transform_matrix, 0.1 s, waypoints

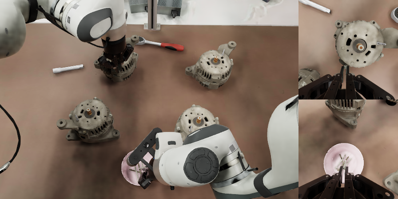R 272 11 76, 27 32 -91, 77 -63 1, 8. L 623 125 134, 0 0 -100, 58 -81 0, 8. Camera 0 0 911, 53 1 -84, 2 -100 0
right matrix: 0.573 0.774 0.269 0.272 0.705 -0.633 0.320 0.011 0.418 0.006 -0.908 0.076; gripper: 0.008
left matrix: 0.812 0.583 0.001 0.623 0.583 -0.812 0.004 0.125 0.003 -0.003 -1.000 0.134; gripper: 0.008

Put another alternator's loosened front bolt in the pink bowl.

right matrix: 0.574 0.773 0.271 0.271 0.704 -0.635 0.320 0.011 0.419 0.007 -0.908 0.076; gripper: 0.005
left matrix: 0.812 0.584 0.000 0.623 0.584 -0.812 0.002 0.124 0.001 -0.002 -1.000 0.134; gripper: 0.000
